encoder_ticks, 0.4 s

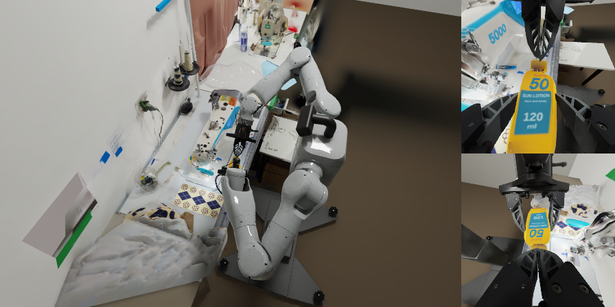R joints -157 28 138 -121 57 8 33, 321 -48 166, -1 71 -71, 99 11 10, 0. L joints 54 -26 -34 -132 -38 45 -26, 313 28 136, 22 -64 -74, -97 -21 -11, 59. Camera 98 695 1250, 19 -55 -81, -94 -33 0
261,2368,3614,674,2696,2135,2426,0,2664,1750,1657,551,1621,2556,1753,59

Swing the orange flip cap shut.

270,2377,3581,683,2696,2113,2416,0,2664,1750,1657,551,1621,2556,1753,19
